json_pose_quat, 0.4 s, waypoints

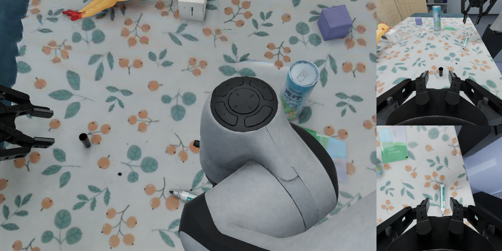R 292 -47 114, 1 -2 -100, -95 31 -2, 47. L 411 277 97, 12 -80 -58, -99 -14 -2, 47. Camera 82 17 860, 40 0 -92, -1 -100 0
{"right": {"position": [0.292, -0.047, 0.114], "rotation": [0.000, 0.588, -0.809, 0.010], "gripper": 0.047}, "left": {"position": [0.411, 0.277, 0.097], "rotation": [0.292, 0.666, -0.589, 0.352], "gripper": 0.047}}

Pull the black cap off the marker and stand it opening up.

{"right": {"position": [0.283, -0.045, 0.122], "rotation": [0.002, 0.592, -0.806, -0.002]}, "left": {"position": [0.404, 0.279, 0.110], "rotation": [0.303, 0.669, -0.583, 0.348]}}
